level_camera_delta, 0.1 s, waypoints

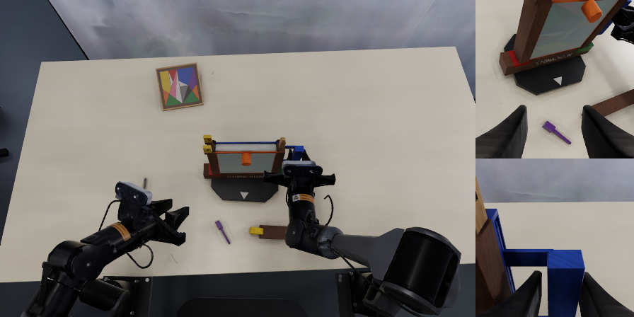R 139 758 311, 4 34 94, 100 0 -4, 27. L -138 687 162, 54 64 55, 83 -33 -44, 39. Camera 907, -1 93 37, 100 1 0

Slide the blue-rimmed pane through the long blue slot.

R500502500500500500510 L500499500500500500501
